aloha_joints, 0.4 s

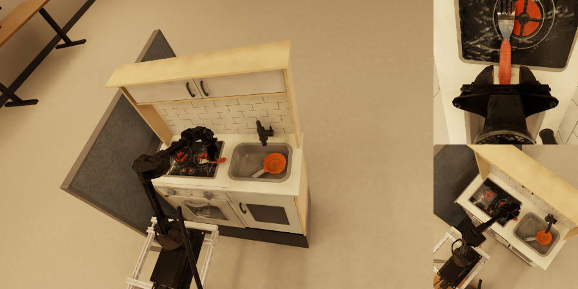R joints -7 20 9 2 59 72, 344 -44 49, 0 0 -100, 99 15 0, 39. Camera -175 -510 890, 51 42 -75, 27 -91 -32
[-0.129, 0.353, 0.158, 0.037, 1.037, 1.262, 0.70]

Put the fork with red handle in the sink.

[-0.129, 0.398, 0.180, 0.040, 0.973, 1.264, 0.71]
